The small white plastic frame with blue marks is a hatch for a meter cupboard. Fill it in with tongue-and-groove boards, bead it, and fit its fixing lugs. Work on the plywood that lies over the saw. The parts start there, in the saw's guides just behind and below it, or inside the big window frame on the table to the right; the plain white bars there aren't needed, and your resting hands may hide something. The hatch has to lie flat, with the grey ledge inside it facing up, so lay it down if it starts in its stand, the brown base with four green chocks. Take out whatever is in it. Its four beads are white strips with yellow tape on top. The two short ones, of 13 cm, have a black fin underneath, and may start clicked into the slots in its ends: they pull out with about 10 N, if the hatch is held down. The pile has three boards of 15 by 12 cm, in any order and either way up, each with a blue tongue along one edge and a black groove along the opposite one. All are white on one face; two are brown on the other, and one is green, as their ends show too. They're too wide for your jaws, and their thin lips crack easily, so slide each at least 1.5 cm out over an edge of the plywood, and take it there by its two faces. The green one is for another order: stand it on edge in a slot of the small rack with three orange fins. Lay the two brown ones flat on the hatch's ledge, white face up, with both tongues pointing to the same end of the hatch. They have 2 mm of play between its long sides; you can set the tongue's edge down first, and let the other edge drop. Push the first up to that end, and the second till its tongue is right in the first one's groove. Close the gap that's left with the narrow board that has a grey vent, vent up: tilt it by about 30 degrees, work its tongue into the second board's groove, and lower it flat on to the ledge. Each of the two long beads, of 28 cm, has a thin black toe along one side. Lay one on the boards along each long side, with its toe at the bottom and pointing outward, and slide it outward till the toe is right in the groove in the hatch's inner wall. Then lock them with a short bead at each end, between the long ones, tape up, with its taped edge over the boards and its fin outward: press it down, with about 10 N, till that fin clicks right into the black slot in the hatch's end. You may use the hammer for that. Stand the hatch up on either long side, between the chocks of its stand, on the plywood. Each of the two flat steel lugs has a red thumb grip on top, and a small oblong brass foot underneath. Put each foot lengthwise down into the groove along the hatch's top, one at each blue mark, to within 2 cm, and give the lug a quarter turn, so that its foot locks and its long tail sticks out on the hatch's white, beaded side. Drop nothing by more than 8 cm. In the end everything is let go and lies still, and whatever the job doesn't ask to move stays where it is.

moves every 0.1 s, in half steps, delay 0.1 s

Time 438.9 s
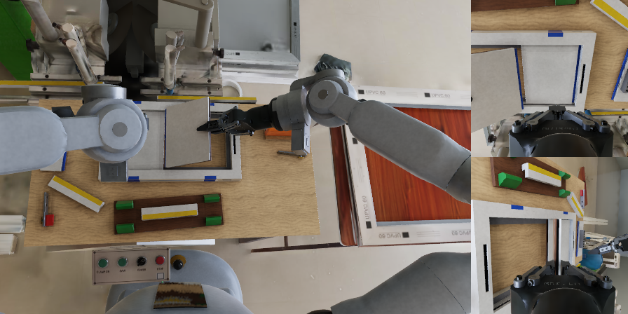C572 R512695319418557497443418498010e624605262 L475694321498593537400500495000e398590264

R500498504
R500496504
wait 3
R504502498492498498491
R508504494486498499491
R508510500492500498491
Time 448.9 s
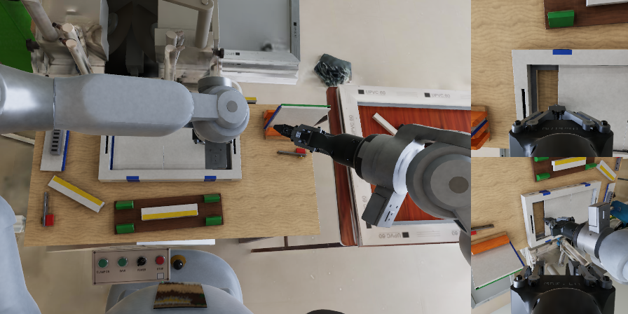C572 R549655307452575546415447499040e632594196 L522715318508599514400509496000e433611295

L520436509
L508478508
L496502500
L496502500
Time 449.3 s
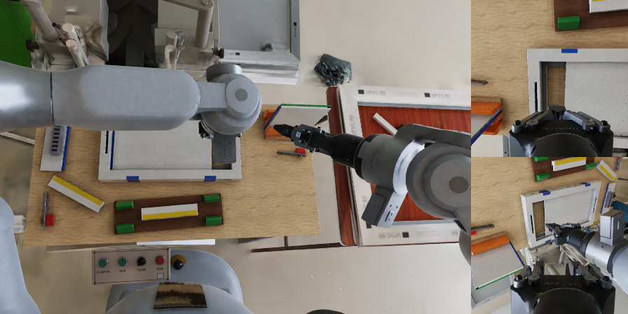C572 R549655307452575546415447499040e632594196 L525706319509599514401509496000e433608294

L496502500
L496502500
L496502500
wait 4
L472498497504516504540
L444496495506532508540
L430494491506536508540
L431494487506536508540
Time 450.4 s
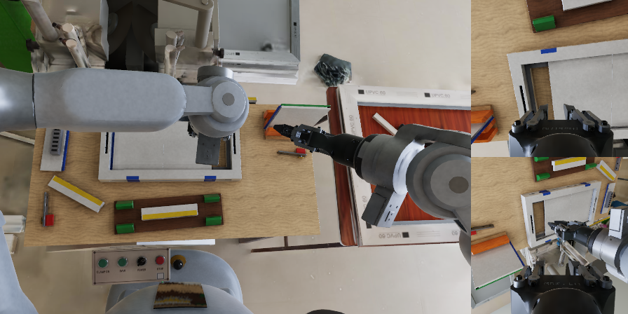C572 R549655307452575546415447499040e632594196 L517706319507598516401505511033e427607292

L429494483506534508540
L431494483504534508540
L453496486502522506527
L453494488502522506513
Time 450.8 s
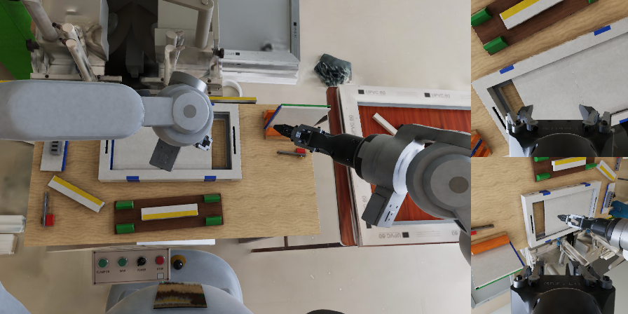C572 R549655307452575546415447499040e632594196 L505705317506598518406499533080e415606287

L441492487502532510500e450490466
L456494492502520506500e465488474
L455496490500520506500
L437494489498530510500
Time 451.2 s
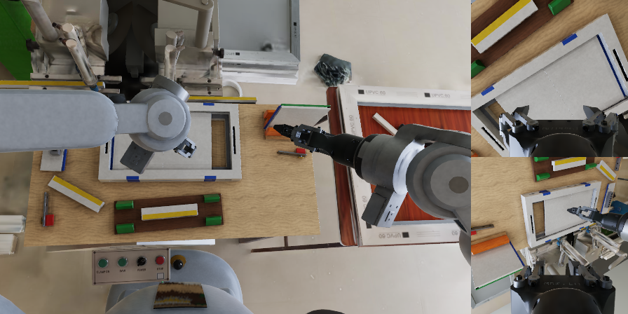C572 R549655307452575546415447499040e632594196 L494704315503598519414493550093e407604281

L456496492500520508500
L458496492498520508500
L439496491497530512500
L434492499499520514500e595320399
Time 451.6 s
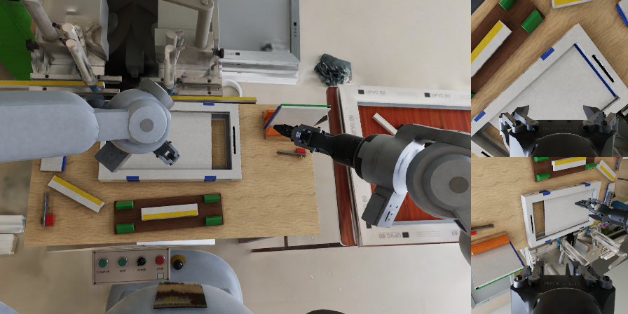C572 R549655307452575546415447499040e632594196 L486704313502598517425490565093e406595273

L416494498495522518500e607354401
L414494500495528518500
L446496501497516512500
L452500498495516512500e539472476
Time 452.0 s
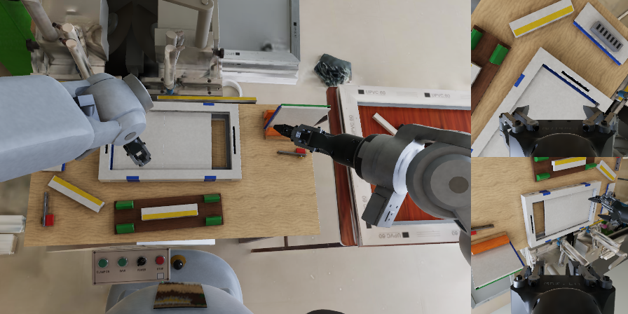C572 R549655307452575546415447499040e632594196 L472703313495599515439485578093e422568257

L440500501491528514500e541474478
L456498506494516510500
L458500508494516510500
L442502507491528514500e514496499
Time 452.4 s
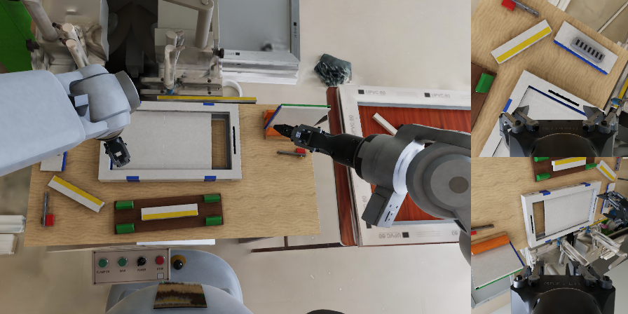C572 R549655307452575546415447499040e632594196 L462703312487599511453484587093e428565254

L432508505487526519500e534492502
L432506507487526523500
L438508509487526523500
L444510507487522521500e557498517
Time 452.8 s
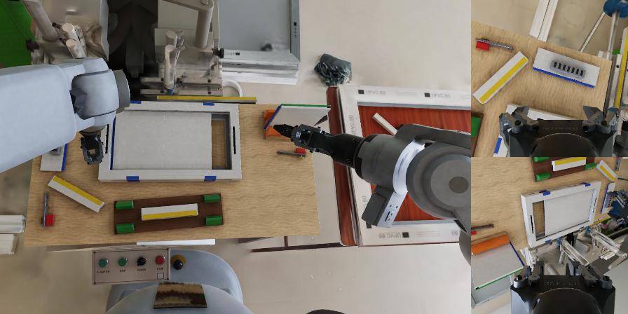C572 R549655307452575546415447499040e632594196 L450704313477597507472487595093e432564255

L468506504491512512500e551496510
L470504505493510514500
L468506508491514518500
L470508505491514516500
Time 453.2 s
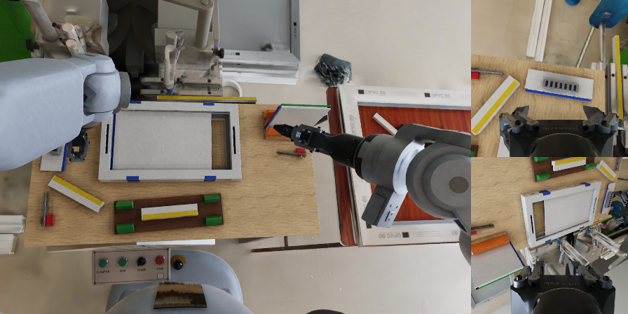C572 R549655307452575546415447499040e632594196 L440705314463593502487492599093e441564258

L482504505496508508500e505508514
L486502505496506508500e497508514
L488504503494506508500
L492504504494506508500
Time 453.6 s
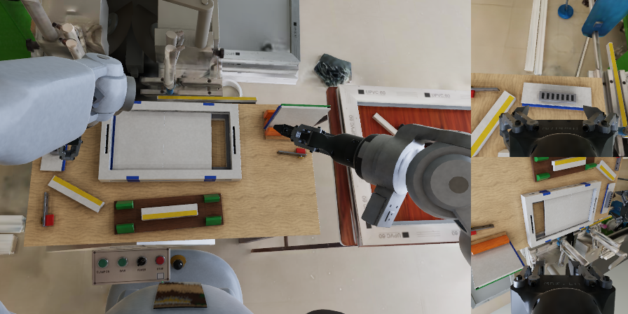C572 R549655307452575546415447499040e632594196 L436706315456590502493495600093e444566261

L490502504496506508500
L490502504498504506500e497508512
L490504502496504506500e491508512
L494504502496504504500
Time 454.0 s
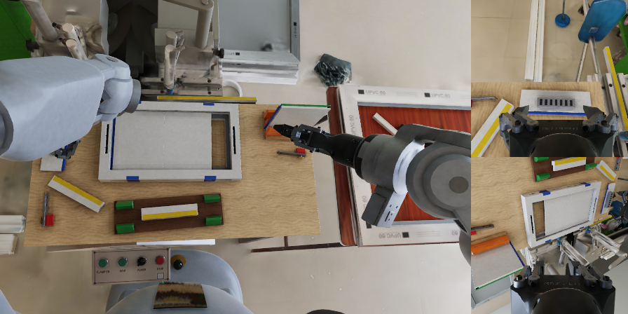C572 R549655307452575546415447499040e632594196 L433706316450587501498497600093e446567264

L496504502496504504500
hold
hold
hold
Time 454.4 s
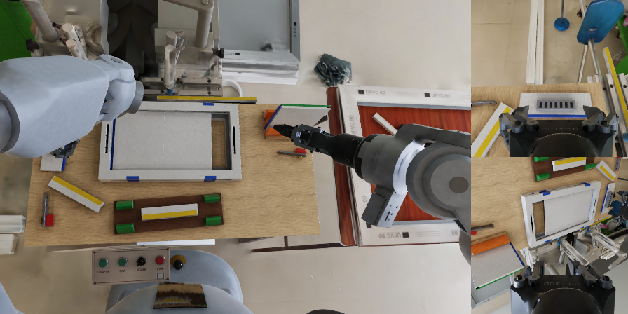C572 R549655307452575546415447499040e632594196 L432707316448586500500499600093e447569265

hold
L494514500
L490526500
L488528499500500498500
L490522498e477512513
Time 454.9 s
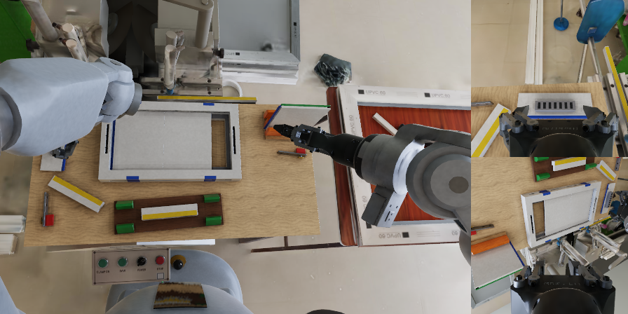C572 R549655307452575546415447499040e632594196 L431710317448586501500499600093e447570267

L492518496
L498516496
L500510498
L502510498
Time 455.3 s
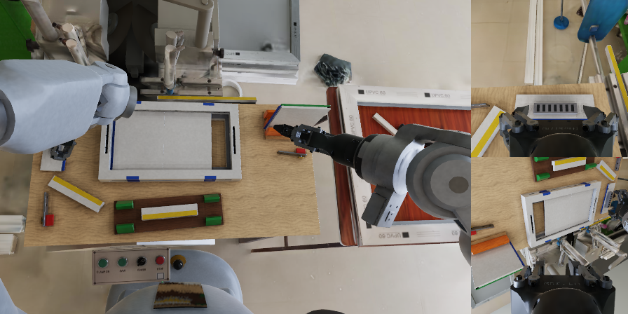C572 R549655307452575546415447499040e632594196 L429713317449586501500499600093e444572269

L502510498
L502512498
L502512498
L504510498
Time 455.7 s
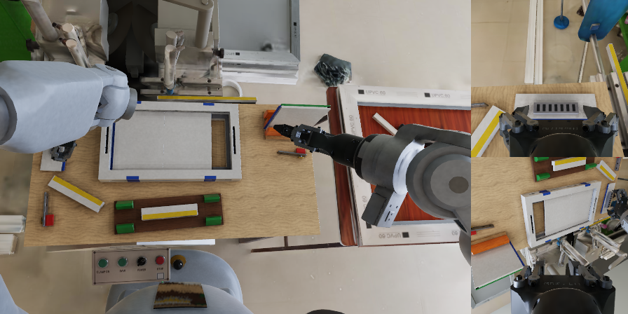C572 R549655307452575546415447499040e632594196 L429715316449586501500499600093e444573271

L504504500500500498460
L504502500500500498460
L502500500500500498460
L502500500500500498460
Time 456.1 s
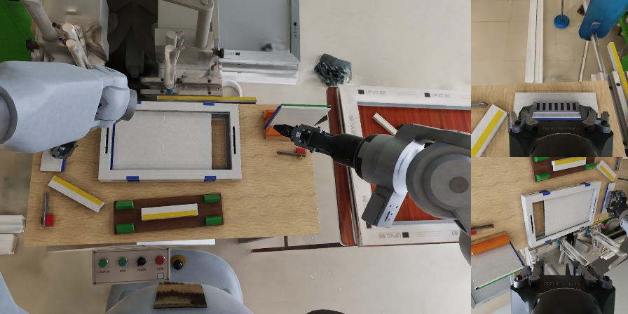C572 R549655307452575546415447499040e632594196 L429716316449586500500499600076e443574271

L502500500500500498460
L502500500500500498460
hold
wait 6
L506462502502496496490
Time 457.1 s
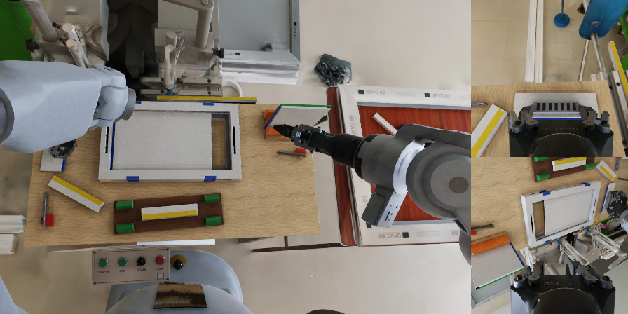C572 R549655307452575546415447499040e632594196 L429716316450586500500500600076e443574271

L510424502504490494490
L515432511509480488490
L523464513511472479490
L525476511511470477490
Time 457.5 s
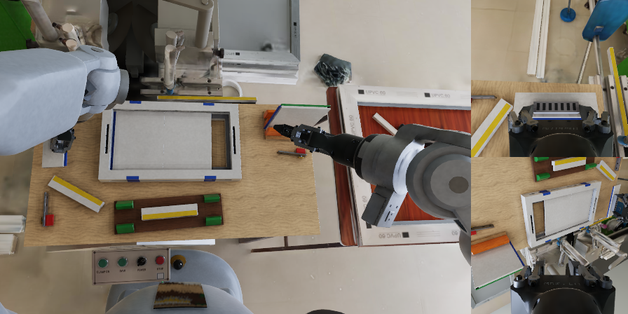C572 R549655307452575546415447499040e632594196 L432706316457590498489497599076e439568263

L527474515513470479490e481486471
L531476513513470477490e495482470
L527476513511472479490
L531478511511470479490
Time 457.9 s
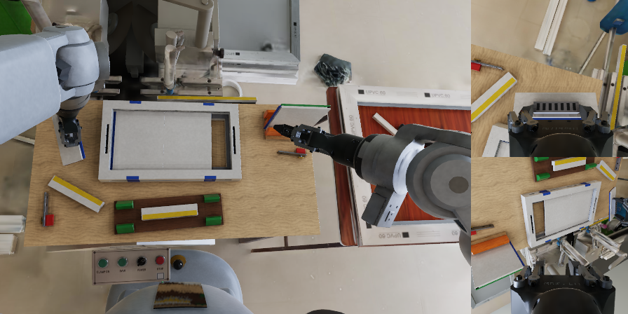C572 R549655307452575546415447499040e632594196 L439702318472596498470493595076e434565258

L534478508509470478490e497486472
L540478504509472478490e513482471
L534478506509470480490
L538484500507470480490
